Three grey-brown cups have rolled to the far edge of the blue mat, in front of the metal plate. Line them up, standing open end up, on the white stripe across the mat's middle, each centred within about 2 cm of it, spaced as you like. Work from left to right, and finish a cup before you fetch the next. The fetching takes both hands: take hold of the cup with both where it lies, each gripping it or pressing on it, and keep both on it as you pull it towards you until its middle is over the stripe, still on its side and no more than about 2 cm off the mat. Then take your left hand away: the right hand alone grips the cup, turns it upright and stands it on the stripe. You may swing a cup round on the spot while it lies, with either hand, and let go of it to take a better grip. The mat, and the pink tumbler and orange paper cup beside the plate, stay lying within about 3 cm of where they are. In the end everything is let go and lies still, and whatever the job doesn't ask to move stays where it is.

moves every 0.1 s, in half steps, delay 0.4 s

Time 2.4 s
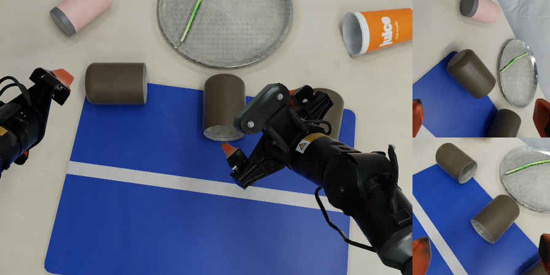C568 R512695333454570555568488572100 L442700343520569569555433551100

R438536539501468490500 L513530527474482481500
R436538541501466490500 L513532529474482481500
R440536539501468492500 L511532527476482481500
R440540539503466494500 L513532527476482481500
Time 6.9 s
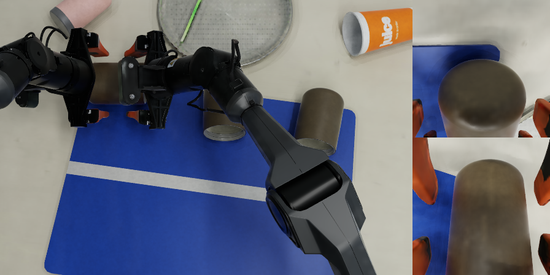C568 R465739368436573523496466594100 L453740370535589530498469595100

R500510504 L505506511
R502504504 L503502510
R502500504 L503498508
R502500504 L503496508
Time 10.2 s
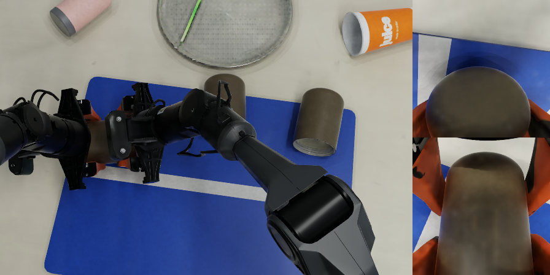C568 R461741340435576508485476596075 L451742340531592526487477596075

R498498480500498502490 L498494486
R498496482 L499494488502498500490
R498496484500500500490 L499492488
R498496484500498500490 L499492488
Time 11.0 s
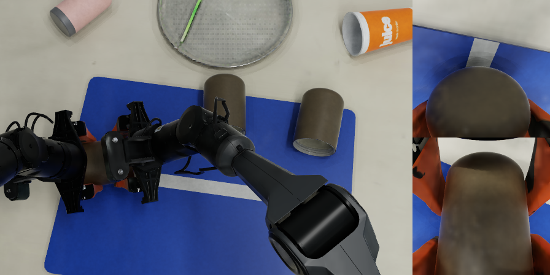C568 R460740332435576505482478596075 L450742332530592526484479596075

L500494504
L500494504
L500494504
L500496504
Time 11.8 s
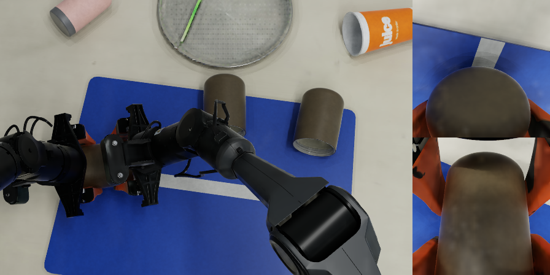C568 R460740331435576505481477596075 L450741331530592526483478596075

L500498502502500500526
L500500500500498500517
R497494506 L499506494
R497492506 L501508494
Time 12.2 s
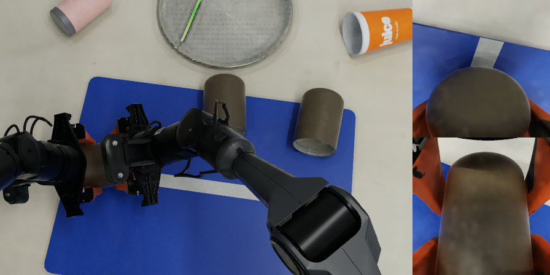C568 R460740331435576505481477596075 L450741331530592526483478596079

R497492506 L499506494
R497494506 L499506494
R498494504 L495478487
R500496504 L490450479
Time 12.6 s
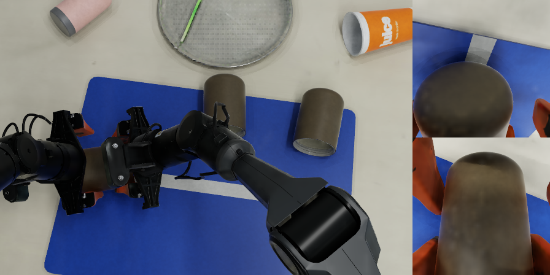C568 R461741330435576504481478596075 L450740332530591529482476595099

L487426473
L488440479
L480438486501512506500
L473432493503524510500
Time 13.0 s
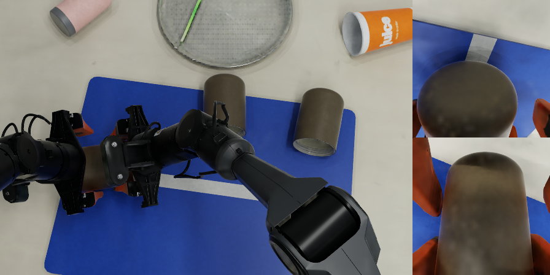C568 R460740331435576505481477595075 L450738331530591529482476595099

L477444496505522510500
R500470500506496495490 L476460503505530513500
R500442500511492489490 L477474511508538515500
R498444500509494491490 L481482510507530511500
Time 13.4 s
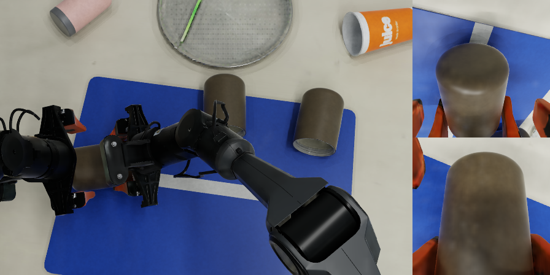C568 R460740331435576505481477595075 L448726329530591528487475596099

R494452497517488486490 L481484512507534513500
R491468493522482479490 L477486515506538515500
R491478493527478473490 L474484519508546519500
R489478493531476470490 L474484521508548519500
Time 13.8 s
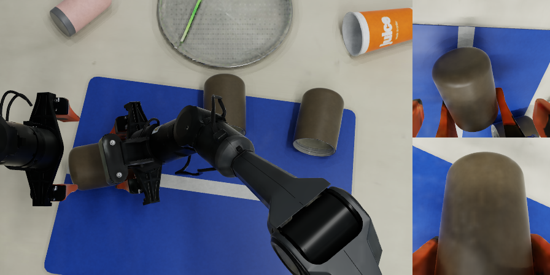C568 R461737331438578505477476594075 L446720330529592527503471596099

R489478495533476470490 L474486519508548519500
R492480497533476470490 L474484521506548519500
R492480499533478472490 L474484521506550519500
R492480501533476472490 L474484521506550519500
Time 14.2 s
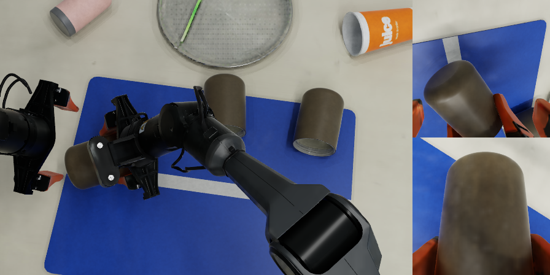C568 R460733331447585508464469588075 L443717334528592526525467591099

R490484499533476472490 L474486519506550517500
R490484499533476472490 L474486519506550517500
R490490499531476470490 L474486519506550517500
R490494501531476470490 L474484519506550517500
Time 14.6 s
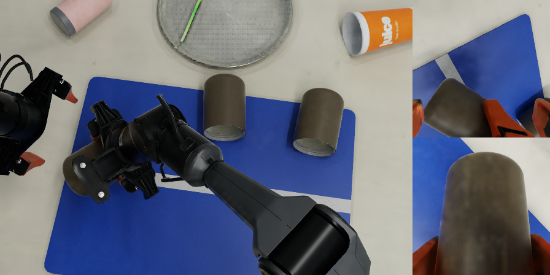C568 R460731330461591516445463575075 L440713338526594524551466579099

R490494501533476470490 L479490510504534514500
R490494501533476470490 L486498504501518508500
R490492499533476472490 L492504499498506504500
R490492499533474472490 L494504497
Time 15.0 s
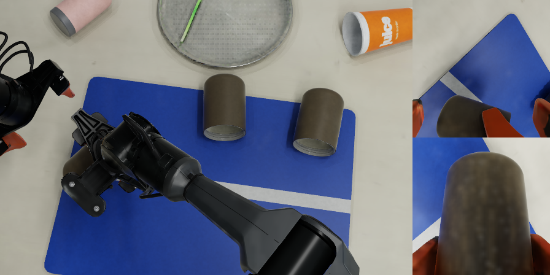C568 R459729330473593527429462560075 L437710342524595522573468560099

R488492501533474472490 L494504497
R488492501533474470490 L494504497
R488494501533474470490 L496502498
R488494501533472468490
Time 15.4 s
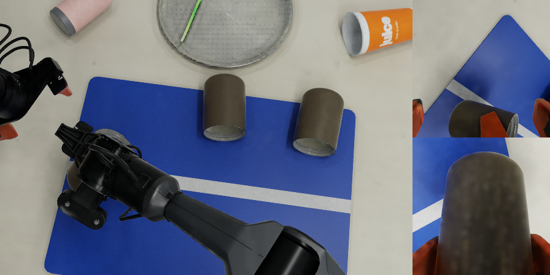C568 R459728330485591540416467542075 L436709343522595522580469552099

R488492501533472468490
R490494499535472468490
R490496499535470468490
R490500499533470468490
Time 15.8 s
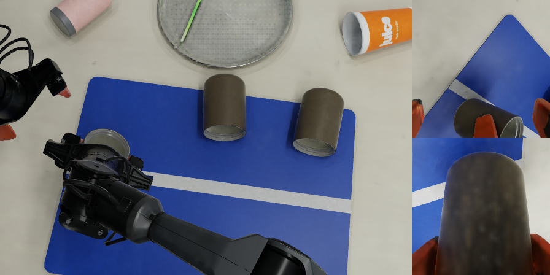C568 R458727330493585553406476526075 L435709343522595521581470551099

R492512499525476475490
R494520499518484482490
R494524497513488489490
R490522497509490493490
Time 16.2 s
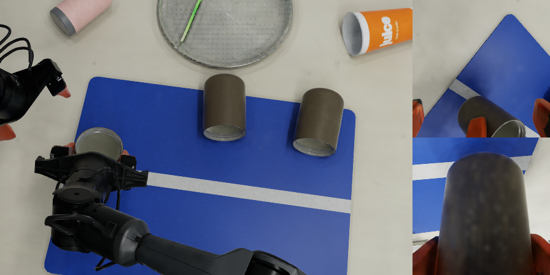C568 R457726331498575566401490508075 L435709343522595521581471551099

R489522495507490493490
R487520495507490493490
R489520495507488493490
R489516493506490495490
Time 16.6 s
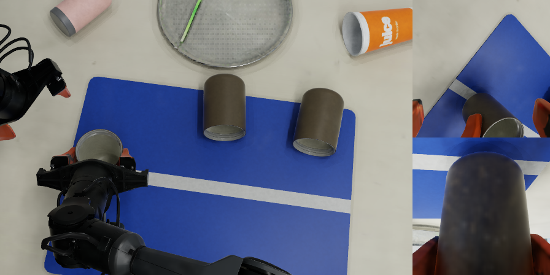C568 R457729331500569573400499501075 L435709343522595521581471551099

R489510493504492498490
R489506493502492500490
R491506493502492500490
R491506493502494500490
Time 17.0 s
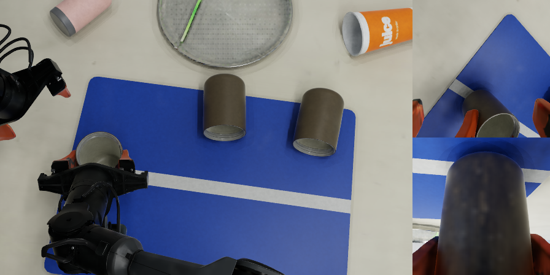C568 R457731332501566575400503498075 L435709343522595521581471551099

R493506495
R493506495
R495506494
R496504496
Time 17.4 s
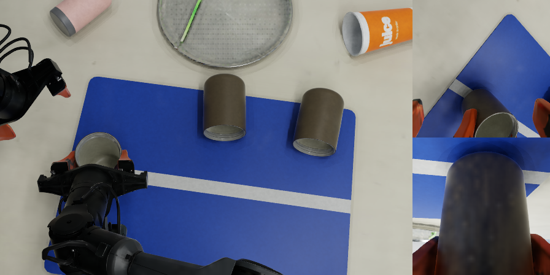C568 R457732331500566575400503498075 L435709343522595521581471551099

R496504496
R496504496
R498504496
R498504498
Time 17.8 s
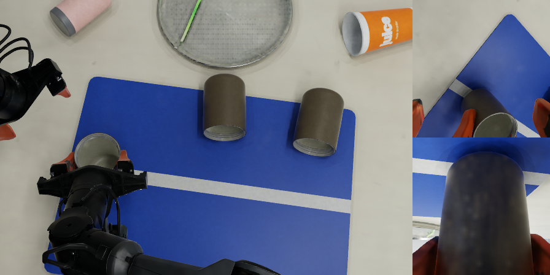C568 R456732331499565576400504496075 L435709343522595521581471551099

R498504498
R498504498
R500504498
hold
R500504500498500498525
R500502500498500498525
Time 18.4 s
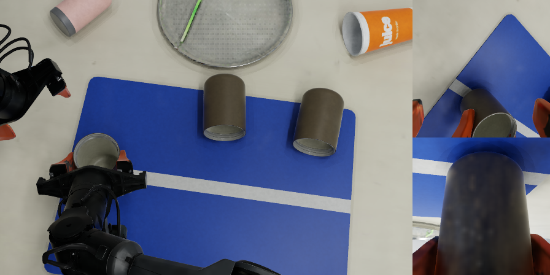C568 R456732331499565576400503496075 L435709343522595521581471551099

R502502500500500498518
R504498504
R505496506
R505496506
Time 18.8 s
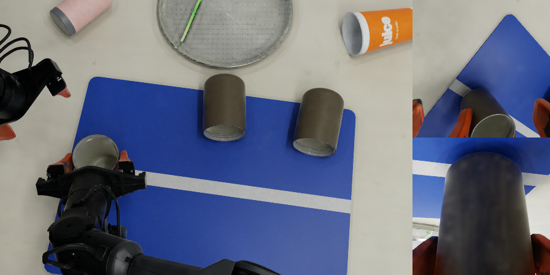C568 R455732331498566576400502495089 L435709343522595521581471551099

R504496504
R507470489 L527506509500506498500
R507446475 L556512518502514498500
R506428461 L577516524504518498500
R504440465 L565512521506514497500
R524450483500502496500 L567510527506512497500
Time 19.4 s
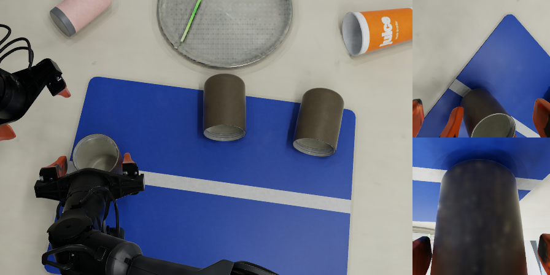C568 R455733330497566575400502495098 L435709343522595521581471551099

R542454501499502494500 L576510530508514497500
R560448516499504492500 L586514533508514495500
R550458517499506494500 L567510525508510497500
R557472526499506490500 L567510525506510495500
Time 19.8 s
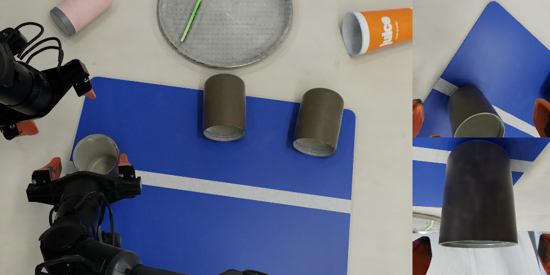C568 R455723326497565576400502495098 L444712345523596518586471543099

R568486535499506488500 L575510528506514495500
R579490542498506484500 L584512533508516495500
R564490535499504490500 L569508525508512495500
R560494532499502488500 L569508523508512495500
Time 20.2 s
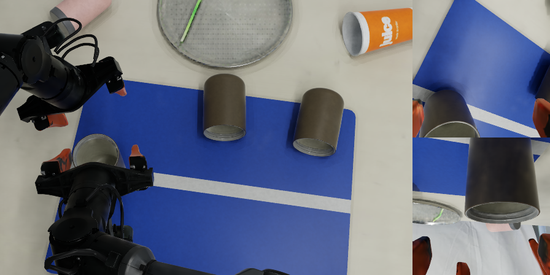C568 R461716328500564577400505495098 L456715349525595517589470535099

R564500533498502486500 L577508526508514495500
R573504538498502484500 L588512531508516495500
R558502532499500488500 L571508522506514495500
R557506528499500488500 L571508522506514495500
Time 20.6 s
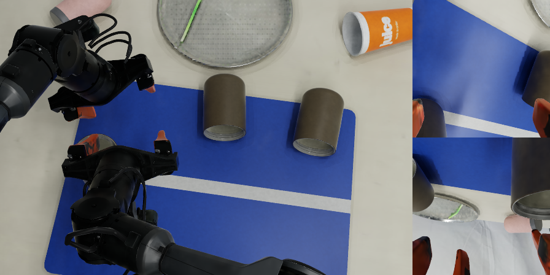C568 R471715333507565576401512499098 L467718353527595516591470527099

R561512527496500486500 L577508524506516495500
R568518529496500484500 L581510525506518495500
R557512524496500486500 L566510513504514498500
R548512519497500488500 L557508508502514498500
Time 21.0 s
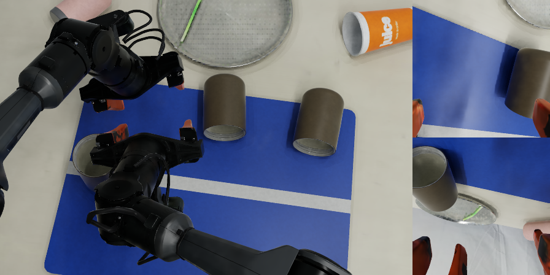C568 R482716338514565574402520501098 L478720357529594516593468519099

R542512514497498488500 L553506506502512498500
R538512512497498490500 L547504509502510498500
R534512512497498492500 L541504506502510498500
R527508511497498494500 L534502502502508498500
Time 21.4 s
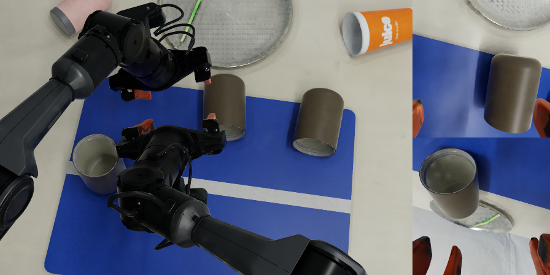C568 R491720342521566572404528502098 L489723361531594516594467511099

R523506510497498494500 L528502501502508498500
R521506506497498494500 L526500501502506498500
R521506506497498494500 L524500501500506498500
R521508506497498494500 L524498499
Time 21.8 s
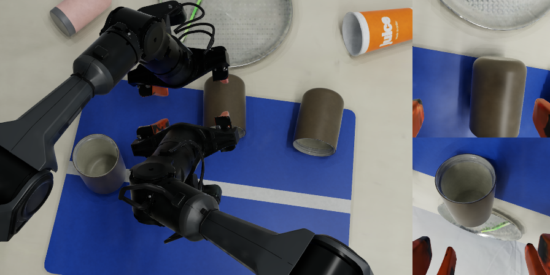C568 R497722344524566571406533502098 L496724363532593515594466505099

R521506506 L524500499500506498500
R517506504 L520498498
R511504505 L516496496
R506500503 L511496495
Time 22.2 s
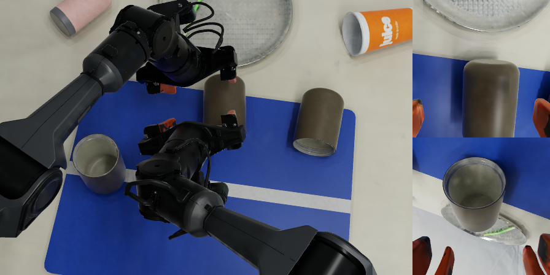C568 R499723344526567570406535501098 L499725364533593515594466503099

R506498503 L509496493
R506498503 L510496495
R506498501 L510496495
R504498502 L508496495
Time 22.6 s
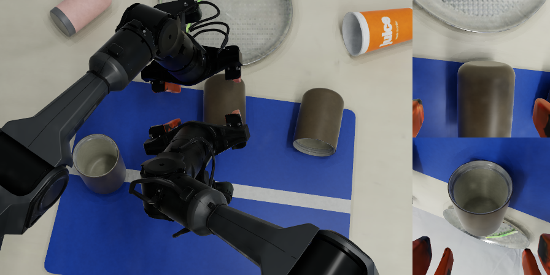C568 R501725345527567570407537501099 L501726365533593514594466502099

L506496497
L502496498
hold
hold
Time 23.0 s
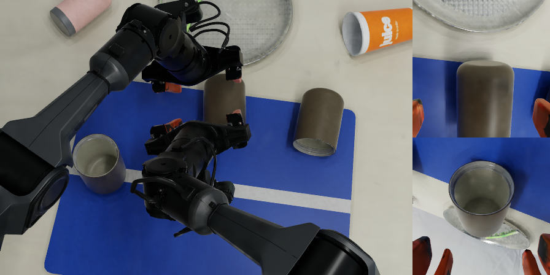C568 R502725345527567569407537500099 L501726365533593514594466501099

hold
hold
R510524515 L512520501
R519546528 L522544502
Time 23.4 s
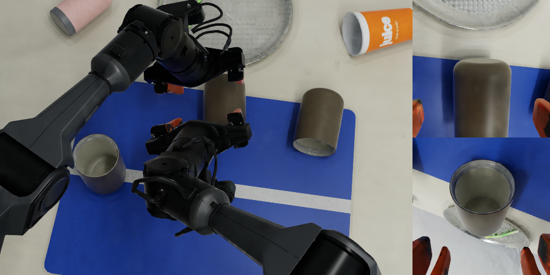C568 R502724345526567570407537500099 L502726364534593514594466501099

R524562536 L528558503
R519556526 L524554501
R514550521 L518550502
R512544519 L517544504
R512542517 L513540509
R512540515 L511538509
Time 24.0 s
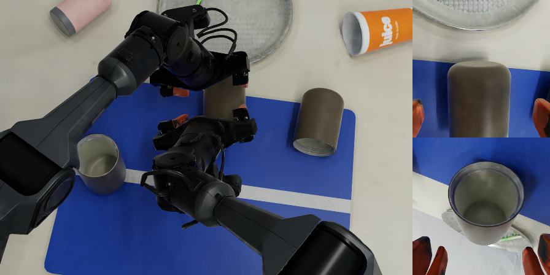C568 R505729349526566570407537499099 L505730364534593514594465500099

R511536511 L511532507
R509532509 L511524507
R507528507 L511520507
R507528505 L511518509
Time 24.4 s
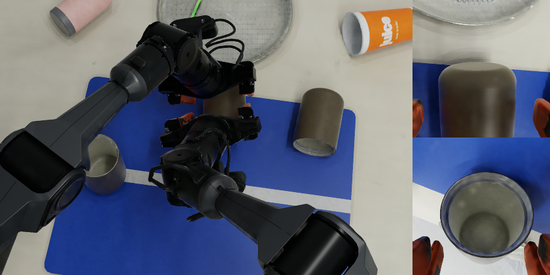C568 R507735353526566570407537499099 L507737364534593514594466499099

R507528505 L511520509
R509526505 L509518509
R506522503 L507514507
R504516502 L507508507
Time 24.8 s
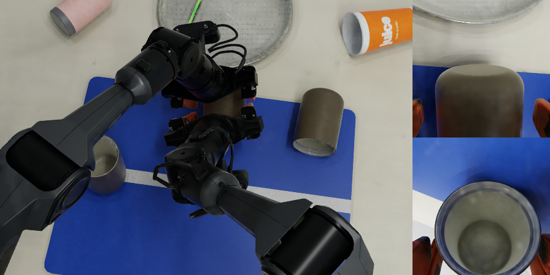C568 R508739354526566570407537499099 L508740364533593513594466499099

R504514500 L507504507
R502512498 L505504506
R502512498 L505504506
R502512498 L505506506
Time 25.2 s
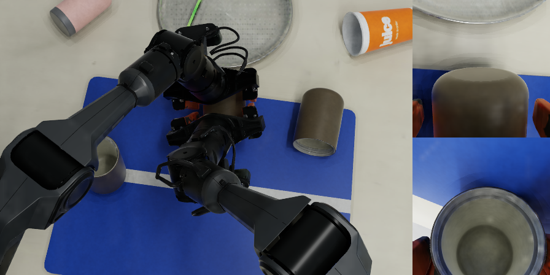C568 R509740355526566570407537499099 L508742364533593513594466499099

R502510500 L502504504
R502506500 L502504504
hold
hold
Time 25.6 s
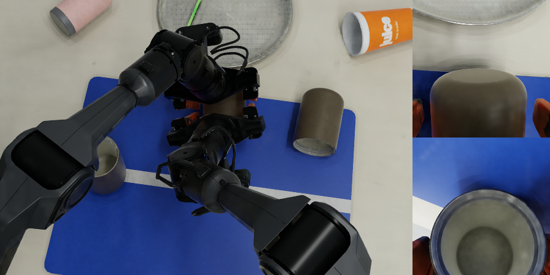C568 R509741355526566570407537499099 L509742364534593514594466499099

hold
hold
R500500500500500498461 L500498500500500500461
R500500500500500498461 L500498500500500500461
